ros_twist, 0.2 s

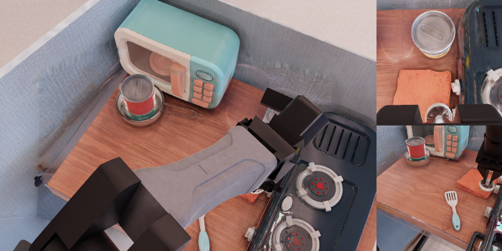R 359 -120 49, 42 1 -91, 0 -100 -1, 10. Camera 81 -127 749, 40 21 -89, 47 -88 0

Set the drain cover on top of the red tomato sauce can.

twist: {linear: {x: -0.005, y: 0.014, z: 0.094}, angular: {x: 0.00, y: 0.00, z: 0.00}}
gripper: {position: 0.000}
